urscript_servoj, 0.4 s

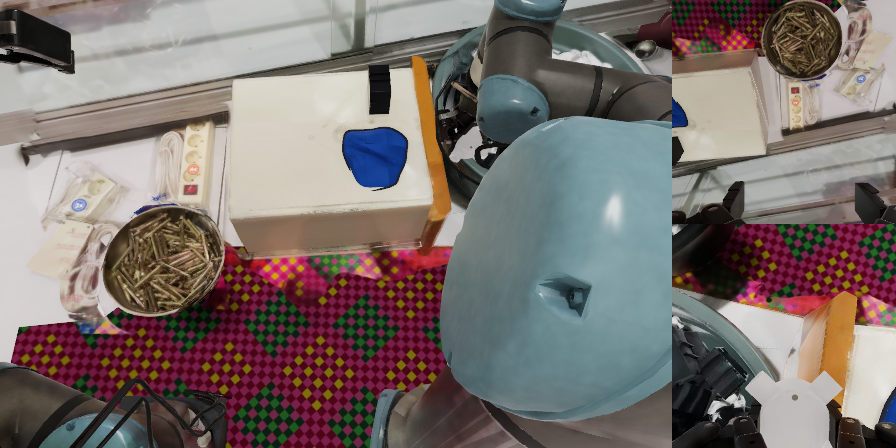R joints 78 -77 117 -129 -90 -24, 513 -221 257, -1 0 -100, -21 98 0, 52. L joints 71 -126 113 -103 -81 -16, 378 305 600, 46 1 -89, 0 100 1, 87. Camera 75 -11 949, 37 2 -93, 3 -100 -1
servoj([1.3666, -1.3442, 2.0338, -2.2571, -1.5730, -0.4169]) # right
rq_move(105) # right
servoj([1.2441, -2.1908, 1.9668, -1.8013, -1.4167, -0.2810]) # left
rq_move(0) # left

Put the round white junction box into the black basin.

servoj([0.9809, -1.4373, 2.1548, -2.2850, -1.5730, -0.4313]) # right
rq_move(221) # right
